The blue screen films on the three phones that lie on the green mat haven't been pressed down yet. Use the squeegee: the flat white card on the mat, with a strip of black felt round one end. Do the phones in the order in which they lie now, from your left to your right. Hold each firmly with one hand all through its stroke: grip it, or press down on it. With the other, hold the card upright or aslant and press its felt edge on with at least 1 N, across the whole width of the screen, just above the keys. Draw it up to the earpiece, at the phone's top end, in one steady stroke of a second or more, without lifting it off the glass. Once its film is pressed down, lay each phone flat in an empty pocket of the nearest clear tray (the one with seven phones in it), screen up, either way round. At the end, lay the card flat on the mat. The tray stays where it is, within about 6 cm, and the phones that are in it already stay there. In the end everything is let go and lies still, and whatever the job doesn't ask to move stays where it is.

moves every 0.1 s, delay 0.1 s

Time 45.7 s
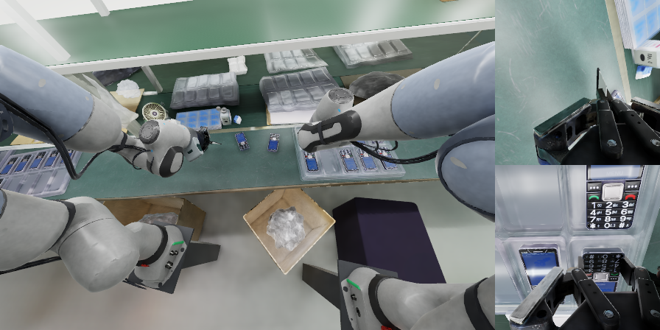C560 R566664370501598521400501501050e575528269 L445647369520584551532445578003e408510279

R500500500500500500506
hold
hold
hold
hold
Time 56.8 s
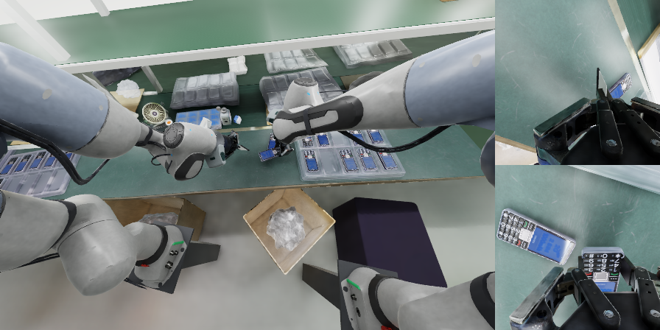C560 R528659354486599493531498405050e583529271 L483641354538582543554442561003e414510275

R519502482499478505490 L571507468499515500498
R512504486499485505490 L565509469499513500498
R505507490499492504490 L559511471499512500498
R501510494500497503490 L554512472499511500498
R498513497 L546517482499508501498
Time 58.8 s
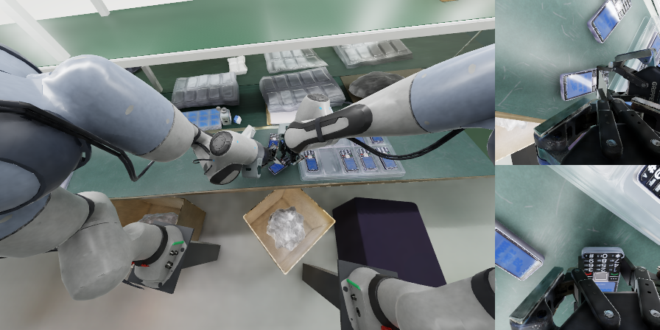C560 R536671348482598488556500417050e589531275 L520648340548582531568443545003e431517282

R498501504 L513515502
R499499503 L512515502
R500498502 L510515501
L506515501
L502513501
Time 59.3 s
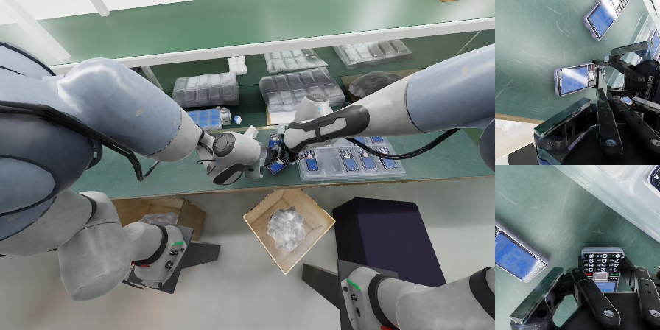C560 R535671349482598489556501417050e589532276 L523649340549581532567441545003e433518283

R501500498 L499508501
R501500498 L497502501
R501500498 L497498501
R501500498 L497495500
R501500498 L498495499
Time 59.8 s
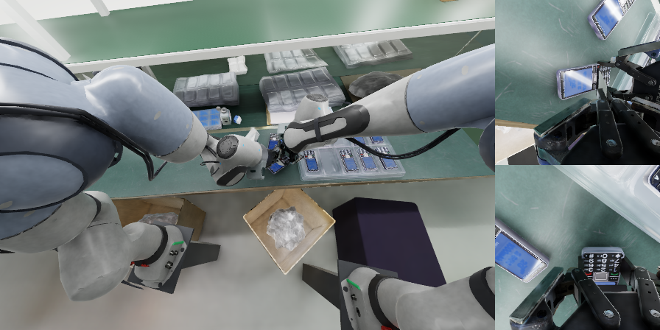C560 R535671349482598489556501417050e589532276 L523653340549581532568442545003e437521284

R501499498 L498496498
R501499498 L498496498
L498496498
L498496498
L498496498
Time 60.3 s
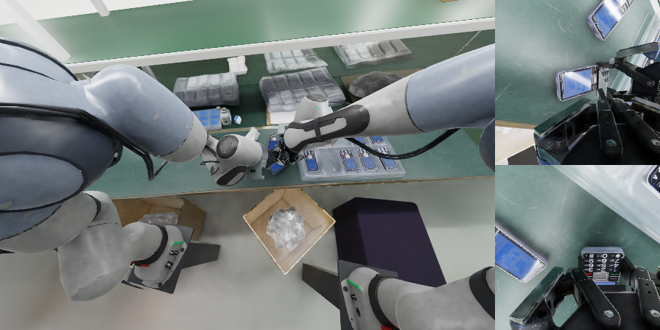C560 R535671349482598488556500417050e589532276 L523652340549581532568442545003e437521284

L497497498
L497499497
L496501497
L496502497
L497502497
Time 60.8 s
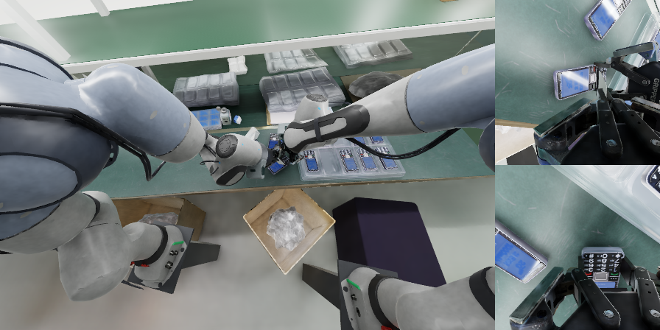C560 R535671349482598488556500417050e589532276 L523651340549581532567441545003e436520284

L498501498
hold
hold
hold
hold
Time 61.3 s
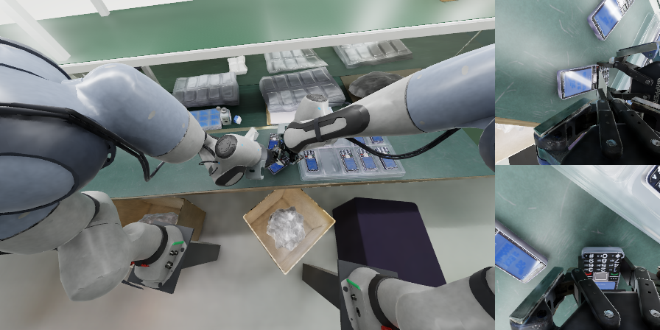C560 R535671349482598488556500417050e589532276 L522652340549582532568442545003e436520283

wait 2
L502503500
L502508501
L502513501
L502517501
L503521501
L504523502
L505522503
L507519504
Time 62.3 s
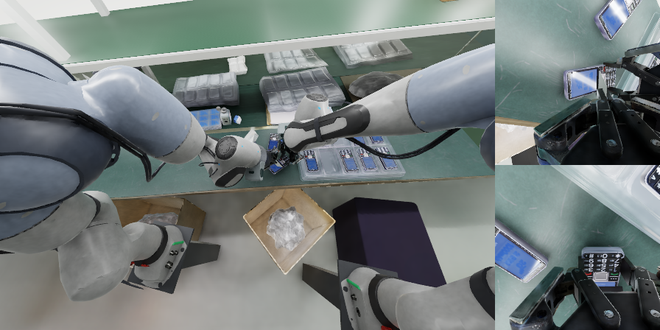C560 R536671349482598488556500417050e589532276 L521654339547583531569444546003e436520284

L505516503
L502516501
L498516500501500500498
L495516498
L493517496
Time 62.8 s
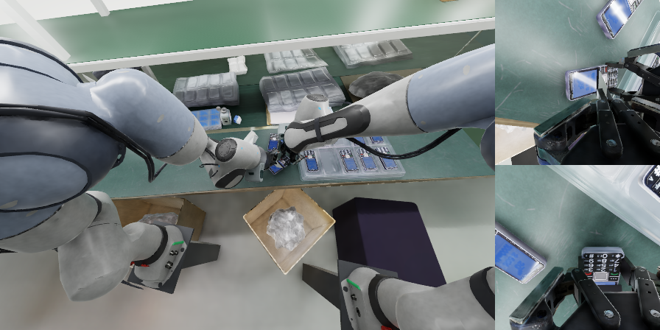C560 R536671348483598488556500417050e589532276 L521655339548582531568443546003e437521284

L491517495
L489518494500500501498
R500499502 L488518494
R501499503 L487518493499500503498
R501499504 L485518492499500503497
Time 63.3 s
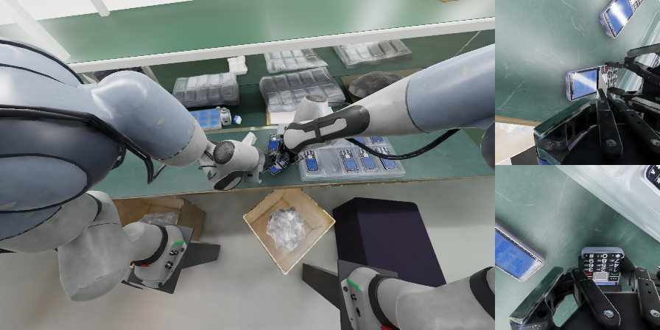C560 R535671348482598488556500417050e589532275 L520655338549581531568442546003e437521284

R501499504 L483519490499500503497
R501499504 L481519489499500503497
R501499504 L479519487498500504497
R501499504 L477519487498500504497
R501499504 L476519486498500505497
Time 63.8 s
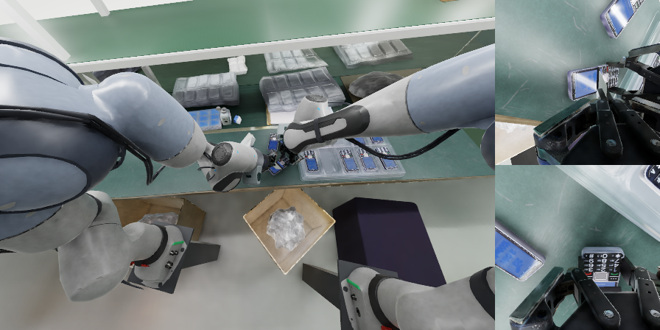C560 R535671348482598488556500417050e589532275 L520655337549581532567441545003e438521284

R501499503 L475519485497500505497
R501499503 L475519484497500505497
R501499503 L474520484497500505497
R501499503 L474520484497500505497
R501500503 L474520484497500505497
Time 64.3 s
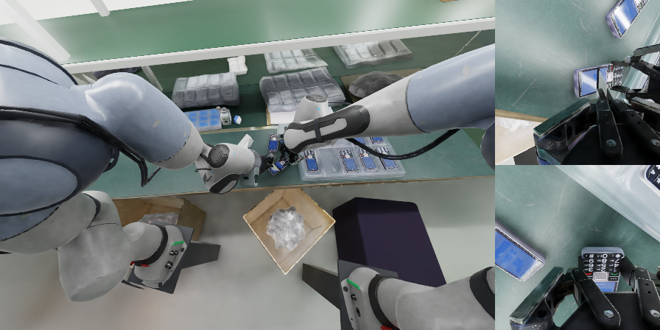C560 R535671348482598488556500417050e589532275 L517655335549581532567442545003e436520283

R501500503 L474520484497500505497
R501500503 L474520484497500506497
R501500502 L474520484497500506497
R501500502 L474519484497500506497
R501500502 L473520483497500506497
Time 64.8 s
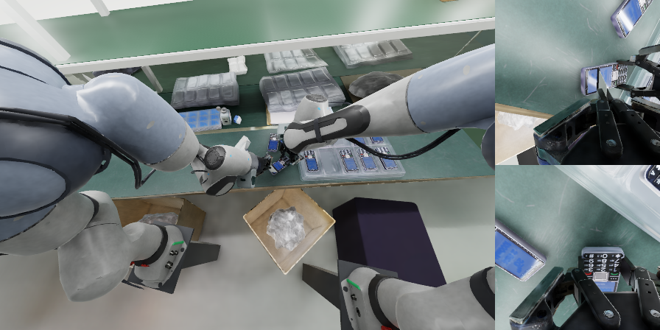C560 R535671348482598488556500417050e589532275 L514655333548582531568442546003e435519282

R501500502 L473520483497500506497
L473520483497500506497
L473520483497500506497
L473520483496500506497
L472519483496500506497
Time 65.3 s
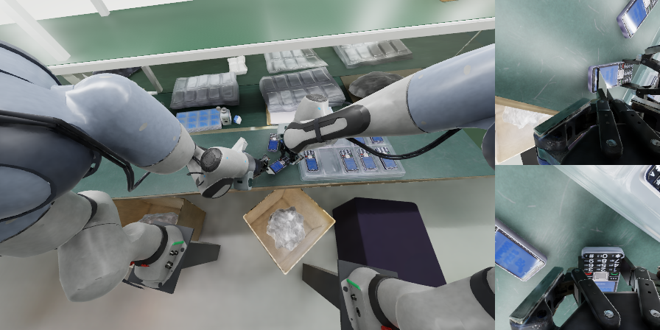C560 R535671348482598488556500417050e589532275 L511655331547582531568443546003e433518281

L471519482496500506497
L469519481496500506497
L469511481496500506497
L471502482496500505497
R497504496 L481483489
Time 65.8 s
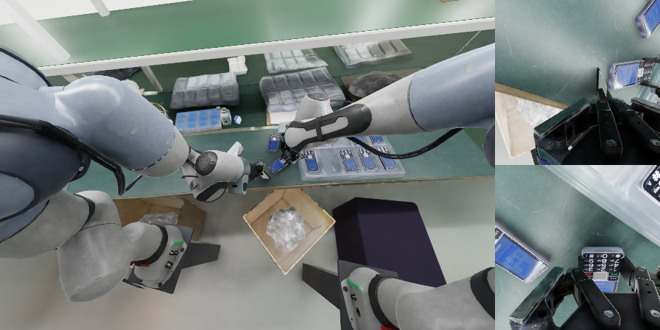C560 R537670350483598490555501416050e589531275 L504658327544585529571448548003e431516279

R494505492 L485474492
R493505492 L490475496
R493505492 L494483498
R494505493 L496492500
R496505495 L498500501
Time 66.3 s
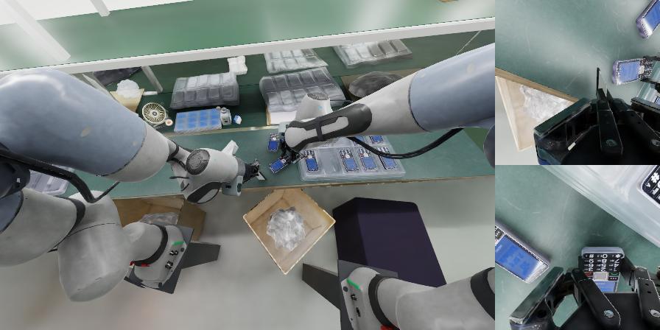C560 R537670350483598489555501417050e589531275 L500653324542586528572450548003e423512274

R498504497 L500500500
R500502500 L500500500500500500498
R500501501
L501499501
L502498502
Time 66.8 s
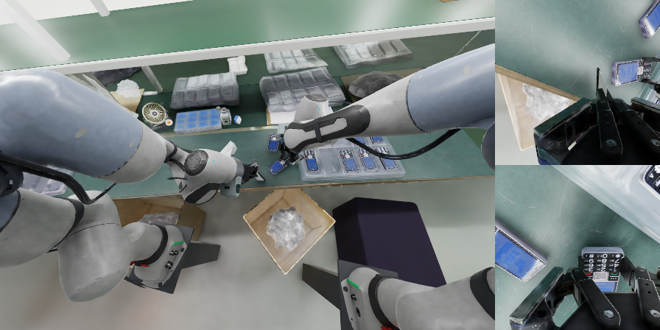C560 R536671348483598488556500417050e588532275 L498653323541587527572450548003e422512274

L502498502
L502498502
L502498502
L502498502
L503498502
L503498501
L503498501
L502499501
